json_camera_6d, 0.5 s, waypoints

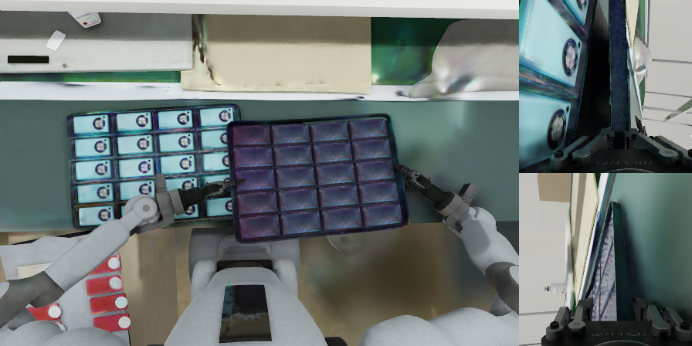R 429 -25 938, -77 -60 21, 14 16 98, 45. L -55 24 882, 92 -29 26, 22 -19 -96, 10. Camera 950, 5 -3 -100
{"right": {"position": [0.429, -0.025, 0.938], "rotation": [0.620, -0.783, 0.040, 0.138, 0.159, 0.977], "gripper": 0.045}, "left": {"position": [-0.055, 0.024, 0.882], "rotation": [-0.330, -0.937, 0.112, 0.216, -0.190, -0.958], "gripper": 0.010}}

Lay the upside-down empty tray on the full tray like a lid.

{"right": {"position": [0.423, -0.023, 0.939], "rotation": [0.620, -0.783, 0.056, 0.123, 0.168, 0.978], "gripper": 0.000}, "left": {"position": [-0.055, 0.024, 0.882], "rotation": [-0.330, -0.937, 0.113, 0.215, -0.191, -0.958], "gripper": 0.000}}
